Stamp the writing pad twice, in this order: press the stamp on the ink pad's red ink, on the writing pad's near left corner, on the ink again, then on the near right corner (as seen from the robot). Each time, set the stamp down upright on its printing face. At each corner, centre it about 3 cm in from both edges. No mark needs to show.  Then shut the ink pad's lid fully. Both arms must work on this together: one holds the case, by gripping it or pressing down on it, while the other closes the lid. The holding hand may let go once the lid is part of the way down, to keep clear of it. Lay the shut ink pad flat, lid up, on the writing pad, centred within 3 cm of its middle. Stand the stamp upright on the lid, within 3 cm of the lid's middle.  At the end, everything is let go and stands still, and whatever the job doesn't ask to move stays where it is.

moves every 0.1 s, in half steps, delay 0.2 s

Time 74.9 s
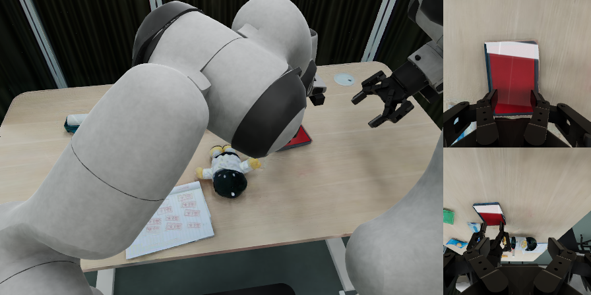C548 R590648411431571485521500402085e581532339 L546678424502600501523500403056e498559330

L534512517497494504512
L530516518497494504500
L522516517499494504500
L518518515
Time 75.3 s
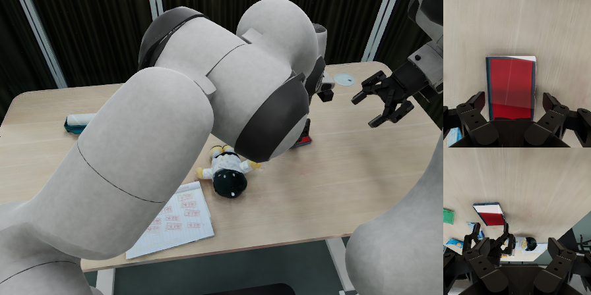C548 R590648411431571485521500402085e581532339 L551677425502600500527500404085e500561331

L514518512
L511516510
L509516509
L507518507
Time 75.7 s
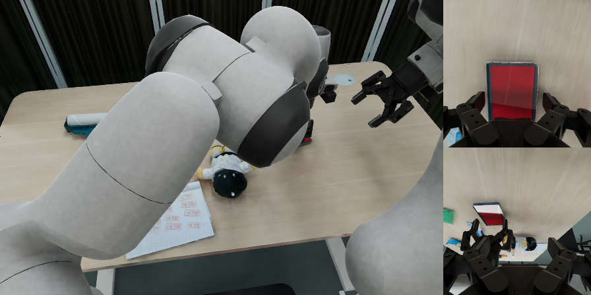C548 R589648411431571485521500402085e581532339 L553679426501600501529500404085e501564331

L507514507
L507510507
L507506509
L507504509
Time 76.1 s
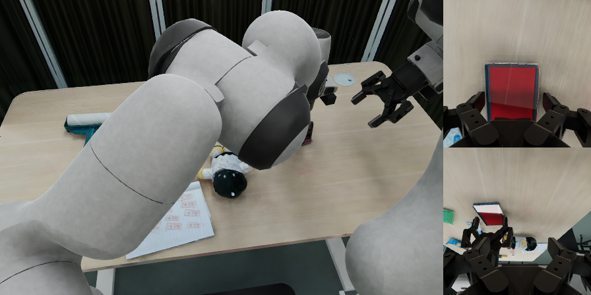C548 R589648411431571485521500402085e581532339 L553681426501600501529500404085e501565332

L507504507
L505504507
L503504506
L499504506
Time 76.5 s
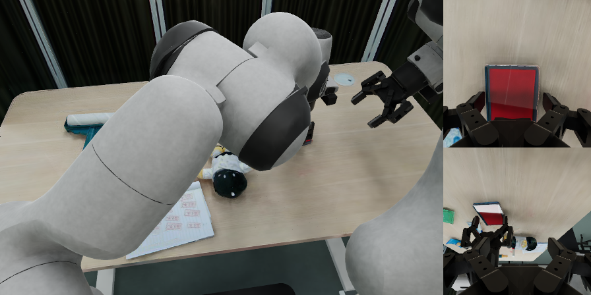C548 R589648411431571485521500402085e581532339 L554681426501600501529500404085e502566332

L495502505
L495498503
L496496501
L498496500
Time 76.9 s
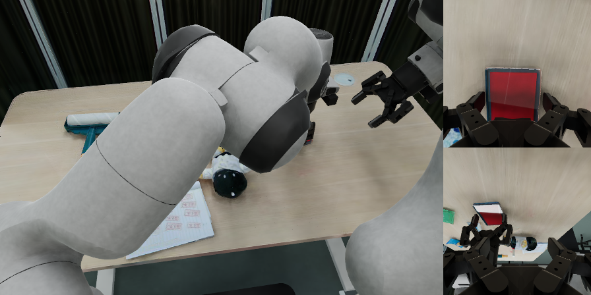C548 R589648411431571485521500402085e581532339 L555682427500600500529500404085e502568333

hold
hold
L499498496
L499498496
L499498496
L499498496
L499498496
L499498496
L499498496
L499498496
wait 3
L499502496
L498506498500504500500
L498512498
L498516498
L498518498
L498520500
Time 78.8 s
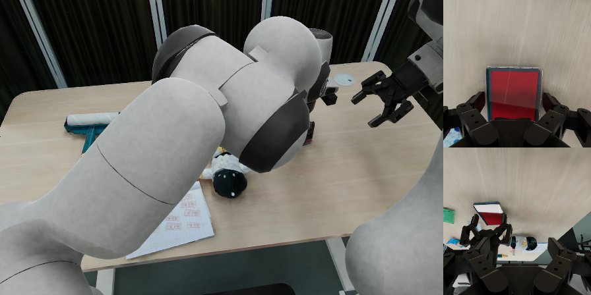C548 R589647411431571485521500402085e581532339 L554682427500600500530500404085e502568333

L500518500
L502516502
L505514505
L505512507
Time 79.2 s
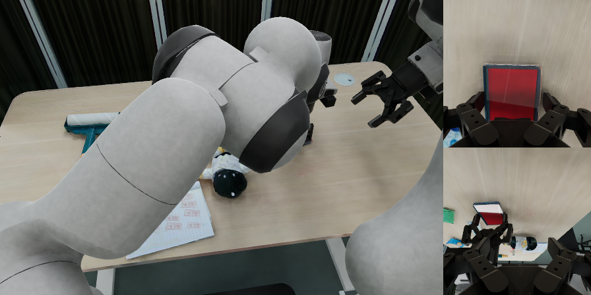C548 R589647411431571485521500402085e581532339 L554683426499600499530499404085e502568333

L505512507
L505512507
L505510507
L503508506
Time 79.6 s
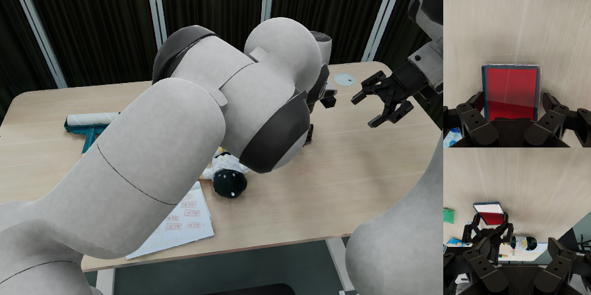C548 R589647411431571485521500402085e581532339 L554684426500600499528499404085e502568333

L501504504
L501500504
L501498504
L501498504
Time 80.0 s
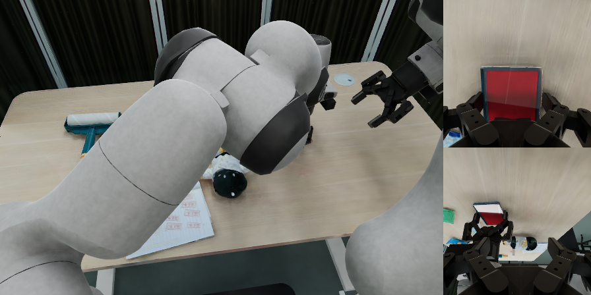C548 R589647411431571485521500402085e581532339 L554685426500600500528500404085e502569333

L501498504
hold
hold
hold
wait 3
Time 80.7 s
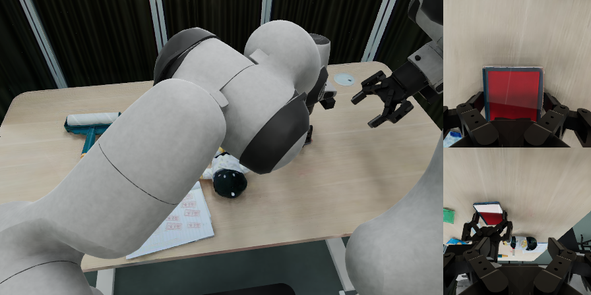C548 R589647411431571485521500402085e581532339 L554685427500600500528500404085e502569333

hold
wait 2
L498502498498500500460
L498500498498500500460
L498500498498500500460
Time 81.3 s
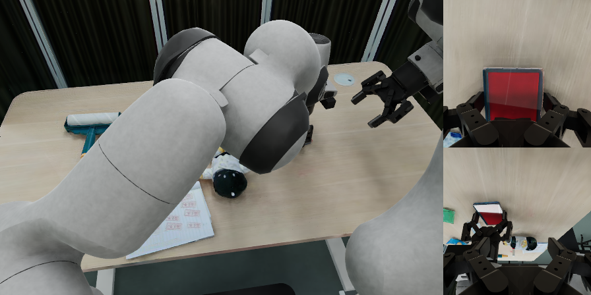C548 R589647411431571485521500402085e581532339 L554685427501600501528500404084e502569333

L498502498498500502460
L498500498500500502460
L498500498500500502460
hold
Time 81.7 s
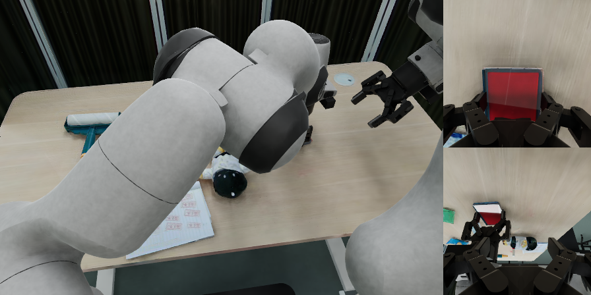C548 R589647411431571485521500402085e581532339 L554685427501600500528500404074e502569333

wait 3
L498492498
L498482498
L498458500
L498432500
L489404494
L478382485
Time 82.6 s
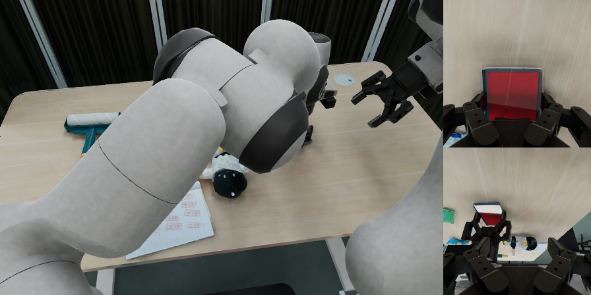C548 R589647411431571485521500402085e581532339 L555684426501600499528499404074e502568333

L455384463
L429394442
L408426421
L398452409
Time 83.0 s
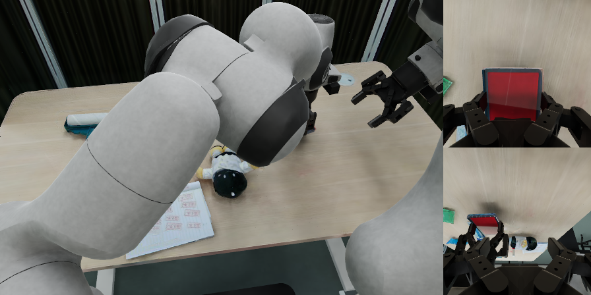C548 R589647411431571485521500402085e581532339 L554672427502600500528499404074e500562331

L396470405
L418480424
L420482424
L420482424
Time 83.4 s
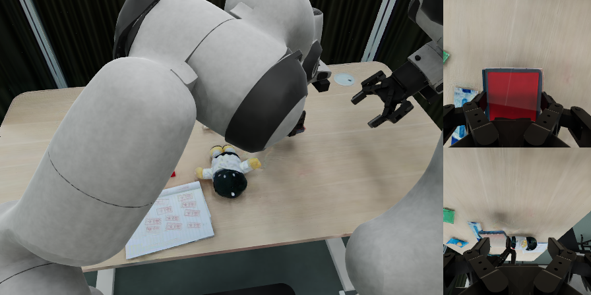C548 R589647411431571485521500402085e581532339 L543666419500600498529498404074e496550325

L412482421506502499490
L425480429504504499490
L422478424
L420478422504504499490
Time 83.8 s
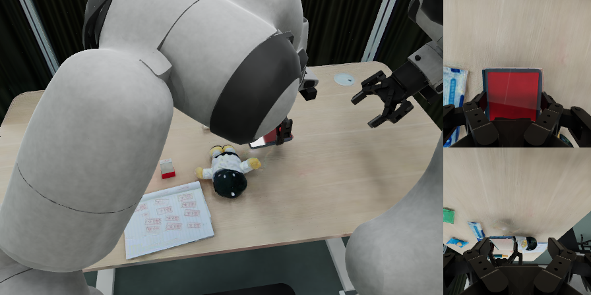C548 R589647411431571485521500402085e581532339 L534667412500600498529498404074e492543321

L413478417506504499490
L426480425506504499490
L424480421506504499490
L425480417506504499490
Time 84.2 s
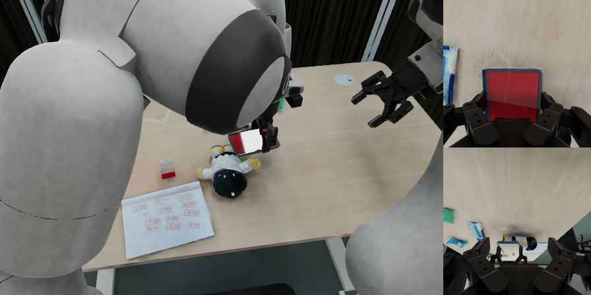C548 R589647411431571485521500402085e581532339 L524666404500600497529498404074e487536317

L419482414506504499490
L432484424505504497490e423446459
L430484420505504497490e417446458
L428482419505504497490
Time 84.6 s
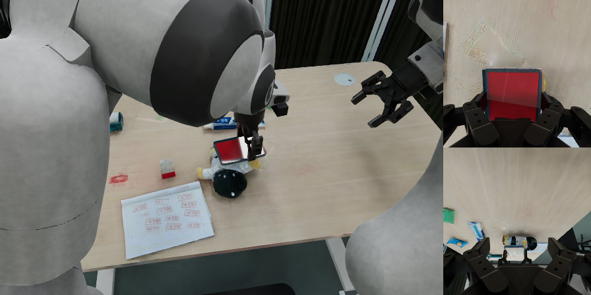C548 R589647411431571485521500402085e581532339 L514666397499600498529498404074e481530312

L421482414505502495490
L436482424505500495490
L432482422505500495490
L430482420505500495490
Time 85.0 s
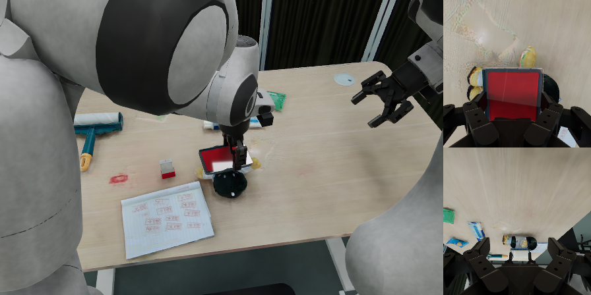C548 R589647411431571485521500402085e581532339 L504666389498600498528499404074e474526309

L425484415505500495490
L440486423505498493490
L440486421505498493490
L439486417505500493490
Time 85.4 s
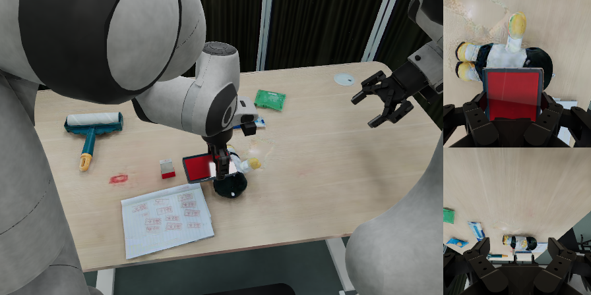C548 R589647411431571485521500402085e581532339 L494666382497600498527499404074e465522306

L432486412505500493490
L446486422505498491490
L449488420504498488490
L449492418506498489490
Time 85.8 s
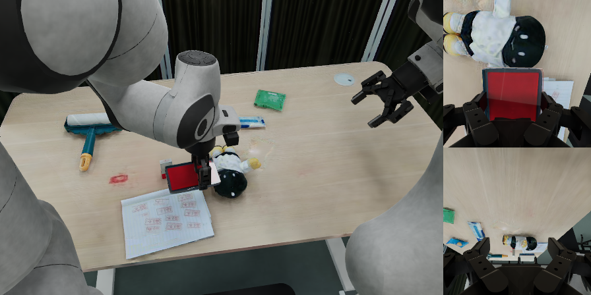C548 R589647411431571485521500402085e581532339 L483666374496600498527499404074e456519302

L449496418505500491490
L451510416506500489490
L455520417506500489490
L473538432506500489490
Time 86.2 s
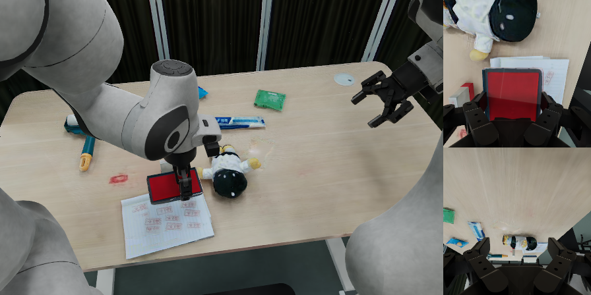C548 R589647411431571485521500402085e581532339 L473666367495600498527499404074e447517298

L488552444505500491490
L502542458505502491490
L508550471505504495490
L509554479
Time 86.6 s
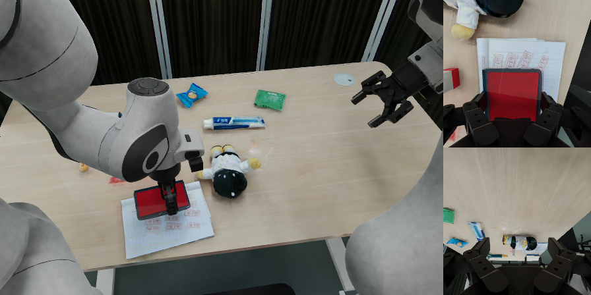C548 R589647411431571485521500402085e581532339 L467670360499600498529499404074e445517297

L506552483504506501490
L500552484503506506490
L496546487503506508490
L495538495503506508490
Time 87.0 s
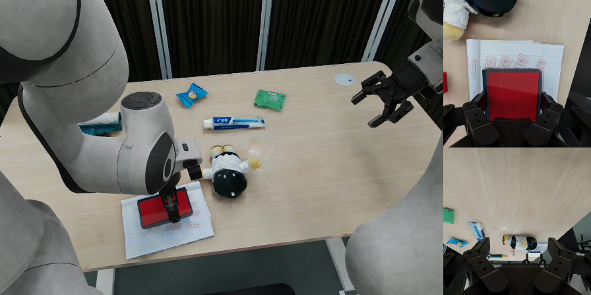C548 R589647411431571485521500402085e581532339 L469676358504600498530497405074e453518301

L490530501505504507490
L486524502505502505490
L486518500503502505490
L486516498
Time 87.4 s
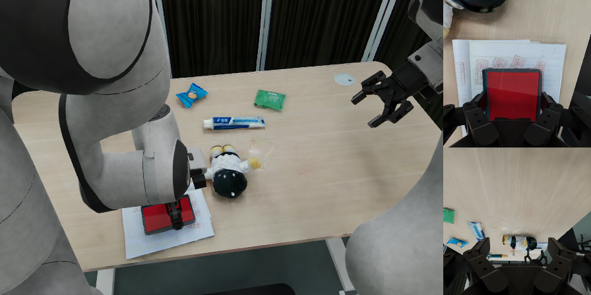C548 R589647411431571485521500402085e581532339 L470681357502600498528498404074e462521305

L486512498
L488512496504502503490
L488512496506502503490
L488512496505504505490
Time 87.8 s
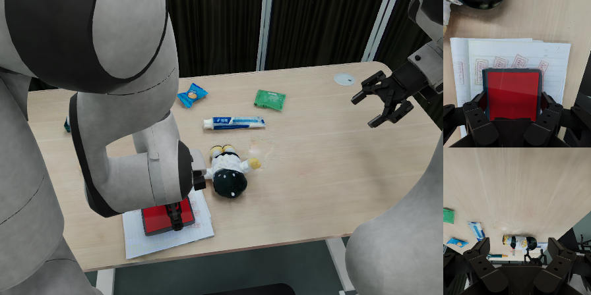C548 R589647411431571485521500402085e581532339 L470683357502600498529497404074e464522308

L486512496503504505490
L486512496503504506490
L486512496503504506490
L486512496503504506490
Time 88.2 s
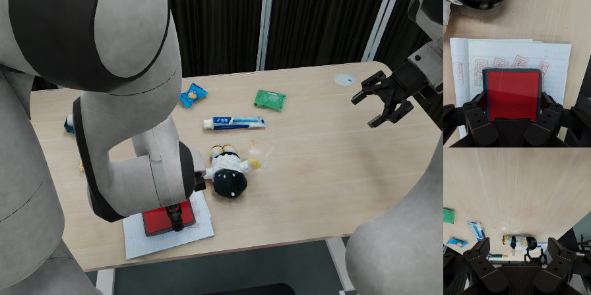C548 R589647411431571485521500402085e581532339 L470683357503600499529498404074e465523308

L486512496503504506490
L486510496501504504490
L486510496501504504490
L486510496501504504490
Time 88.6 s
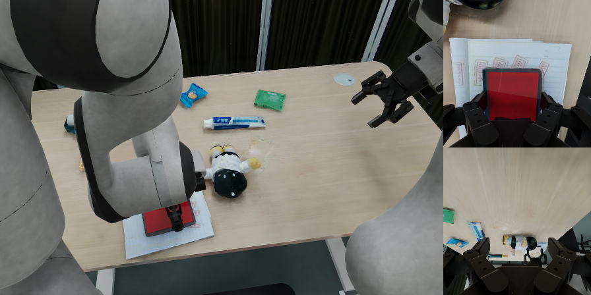C548 R589647411431571485521500402085e581532339 L470683357503600499529498404074e465523309

L486510496501504506490
L486510496501504506490
L490508499501504506514
L494506503501504506510
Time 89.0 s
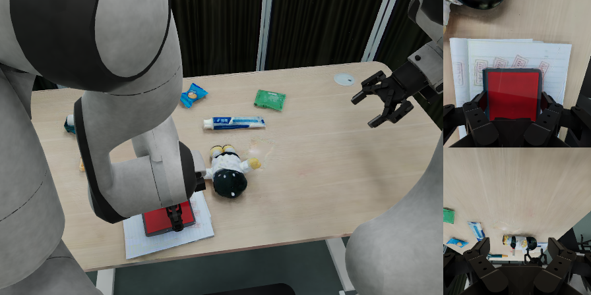C548 R589647411431571485521500402085e581532339 L470683357503600499529498404075e465523309

L494506503501504506510
L494506501501504506507
L495504495
L493504491
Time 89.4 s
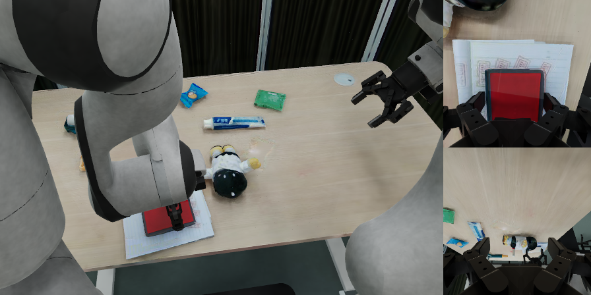C548 R589647411431571485521500402085e581532339 L470683358503600500528499404085e465523309

L493494489
L494486487
L496462483
L499440480
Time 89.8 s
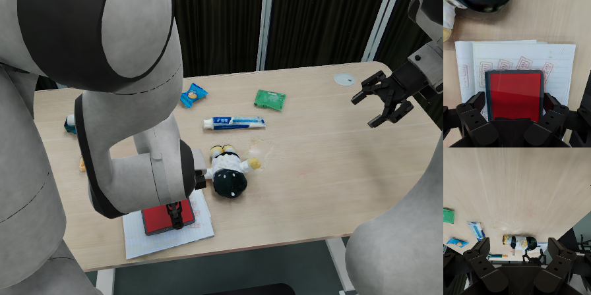C548 R589647411431571485521500402085e581532339 L469683359502600500527499404085e465523309

L503416478e326456413
L510396475499496492500e293458392
L510392489500496488500e297466395
L505390511500496486500e316476402
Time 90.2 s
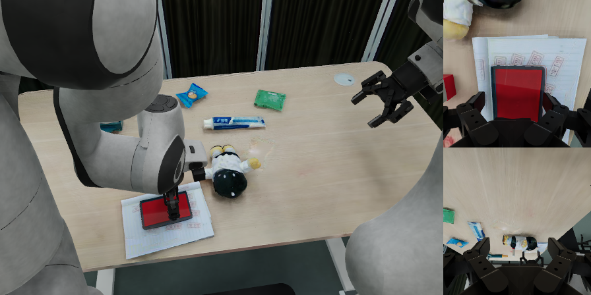C548 R589647411431571485521500402085e581532339 L467678363494600500526501403085e460521305

L496408540502496484484
L494436560502498486484
L492466559503502492484
L494490558501504496490
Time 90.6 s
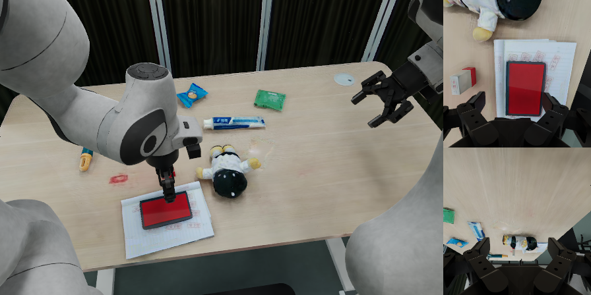C548 R589647411431571485521500402085e581532339 L465665368498600499529500404077e441517297

L498504554498506498491
L497512550498506502492
L494518544497506506500
L493518535499504508493
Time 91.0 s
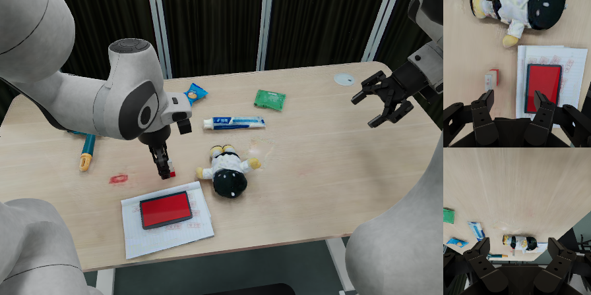C548 R589647411431571485521500402085e581532339 L462660379504600501529500404060e440517297

L494518527497504508493
L495516520497504506494
L496516514497504504500
L499514510
